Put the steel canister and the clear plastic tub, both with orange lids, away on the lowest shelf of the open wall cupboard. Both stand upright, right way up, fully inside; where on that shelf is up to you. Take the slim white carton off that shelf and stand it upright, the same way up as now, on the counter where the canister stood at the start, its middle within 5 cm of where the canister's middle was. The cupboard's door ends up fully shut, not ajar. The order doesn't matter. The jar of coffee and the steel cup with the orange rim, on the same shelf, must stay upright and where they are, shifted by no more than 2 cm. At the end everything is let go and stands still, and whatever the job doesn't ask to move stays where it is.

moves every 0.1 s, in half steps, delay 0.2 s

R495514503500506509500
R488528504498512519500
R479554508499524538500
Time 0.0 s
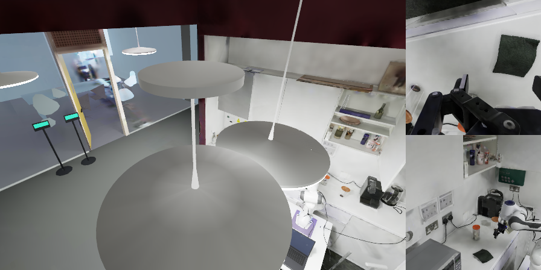C532 R858958703522597510439506579088e785909594

R472572512497534553500
R469582518497544566500
R470586524497548573500
R472578534500552576500
R476568541503554577500
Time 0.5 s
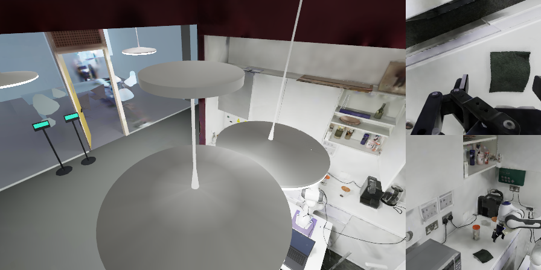C532 R853970705495599509456490589088e790904599

R487550549507558577500
R497538557512560572500
R518526567516562568500
R534520572519564564500
R558514571522568561500
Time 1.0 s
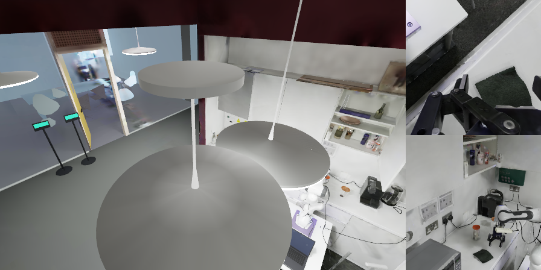C532 R850981714455586523497473596088e802896611

R576510571522570558500
R599506564523572555500
R615504559523574551500
R634506544523576546500
R647508534522576545500
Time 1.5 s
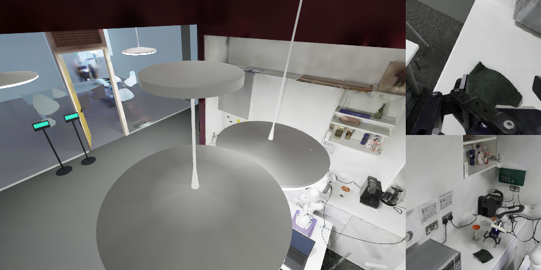C532 R863983726445560558548467581088e814892620

R659514514523578542500
R670518500522580540500
R675526479521580537500
R676532463520580535500
R668536451517576534500
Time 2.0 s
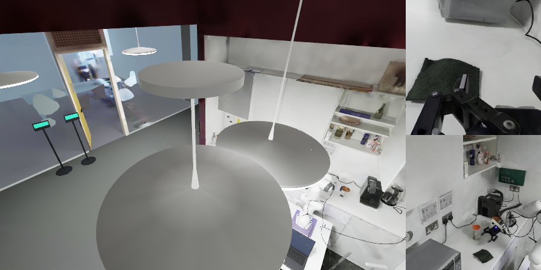C532 R892985729469537588589477541088e825891627

R662538443516572532500
R636534445513562527500
R618530450512554523500
R586520466508538516500
R563512475506528513500
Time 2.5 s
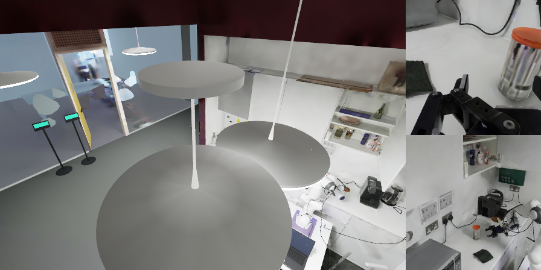C532 R919992719505524597600495496088e834891632

R541504488504518507500
R529498495502510504500
R521496498501506502500
R519494497
R519494497
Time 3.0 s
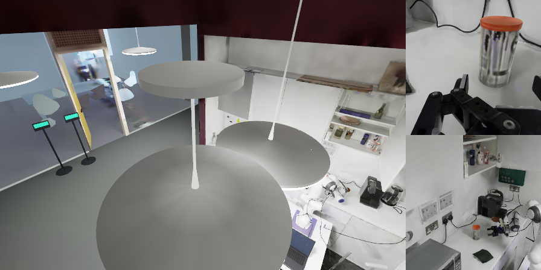C532 R925994716513523596599499486088e837892634

R519494497
R519494497
R517494498
R515496499
R511498499
R507500501
R507500501
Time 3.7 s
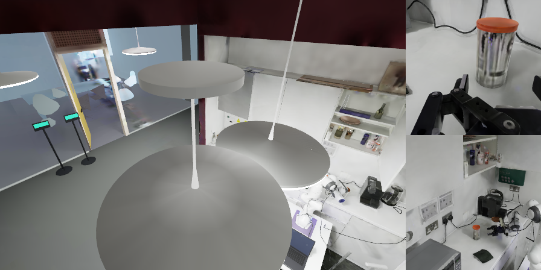C532 R926993716515522596599499485088e837892634

R507500501
R507504519
R510510538
R512518563
R511526584
R511528593
R514526594
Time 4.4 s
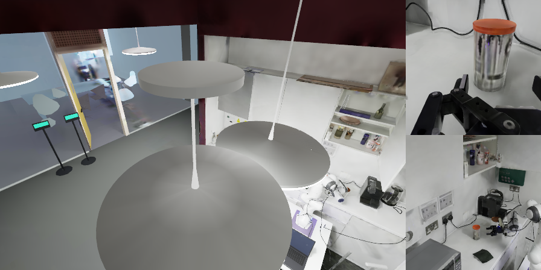C532 R928994721516521596599501483088e840893637

R515522589
R517516583
R517512574
R515508566
R513506556
